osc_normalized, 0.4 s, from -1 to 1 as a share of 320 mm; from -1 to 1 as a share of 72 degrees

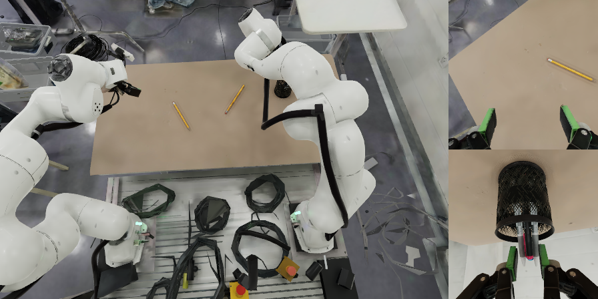R 595 -350 131, -16 -61 -78, 96 -27 0, 26. L 469 304 261, 48 -17 -86, -54 -83 -13, 80. Camera -164 -13 1057, 40 -3 -92, -7 -100 0

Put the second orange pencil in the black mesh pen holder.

[-0.014, 0.108, 0.186, 0.131, -0.104, -0.089, 0.25, 0.000, 0.000, 0.000, 0.000, 0.000, 0.000, -1.00]
